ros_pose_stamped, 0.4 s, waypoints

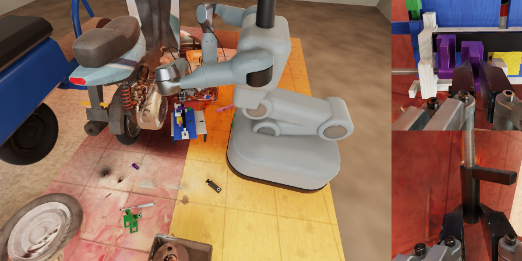R 468 -201 173, 73 21 -65, 61 21 76, 15. L 394 -63 216, 0 1 -100, -34 94 1, 7. Camera 63 880 1126, 16 -63 -76, -97 -25 0
right_pose: {position: {x: 0.4678, y: -0.2012, z: 0.1734}, orientation: {x: 0.534, y: 0.734, z: 0.331, w: 0.259}}
right_gripper: {position: 0.0148}
left_pose: {position: {x: 0.3943, y: -0.0633, z: 0.2164}, orientation: {x: -0.172, y: 0.985, z: 0.003, w: 0.001}}
left_gripper: {position: 0.0069}

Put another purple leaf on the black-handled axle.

right_pose: {position: {x: 0.4679, y: -0.2012, z: 0.1733}, orientation: {x: 0.534, y: 0.734, z: 0.331, w: 0.259}}
right_gripper: {position: 0.0000}
left_pose: {position: {x: 0.3931, y: -0.0625, z: 0.2071}, orientation: {x: -0.171, y: 0.985, z: 0.006, w: 0.001}}
left_gripper: {position: 0.0000}
